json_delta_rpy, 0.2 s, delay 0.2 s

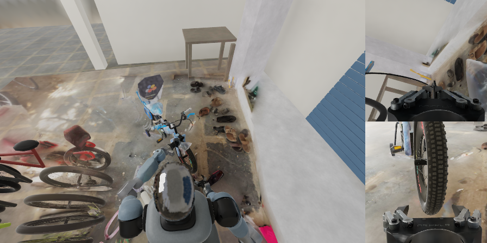R 402 -177 265, 82 27 -51, 30 -95 -3, 82. L 676 -78 547, 67 -73 -17, -35 -10 -93, 8. Camera -130 -27 1670, 67 -4 -74, -9 -100 -3

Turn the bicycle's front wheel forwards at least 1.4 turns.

{"right": {"position": {"x": 0.3, "y": -0.4, "z": 1.4}}, "left": {"position": {"x": 0.2, "y": -0.5, "z": -0.5}, "grip": 0.00}}
